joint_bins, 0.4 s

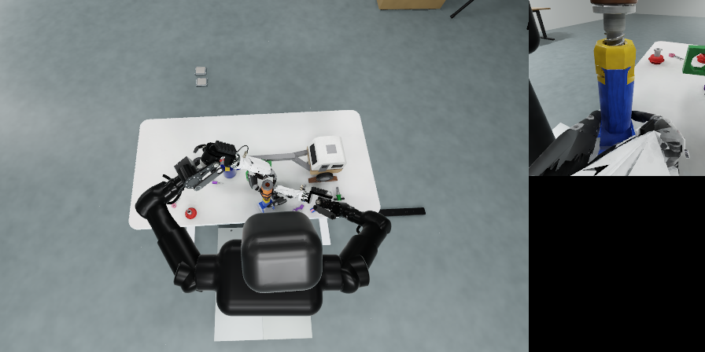R joints 44 -27 4 77 -62 2 27, 295 4 78, -47 85 -26, 87 48 0, 31, tips -17 117 200, -17 166 214, -29 117 165, -49 121 160, -70 124 156. L joints -80 34 -33 -89 75 -58 -14, 293 4 297, -61 -34 -71, 49 -87 -1, 39, tips 19 100 206, 21 170 209, 30 114 158, 51 119 153, 72 125 149. Camera 2 26 1207, 35 -1 -94, 0 -100 1

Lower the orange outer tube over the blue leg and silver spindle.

128 128 128 128 128 128 128 0 128 128 128 128 128 128 128 128 128 128 128 128 128 128 128 120 134 157 125 125 150 122 0 128 128 128 128 128 128 128 128 128 128 128 128 128 128 128
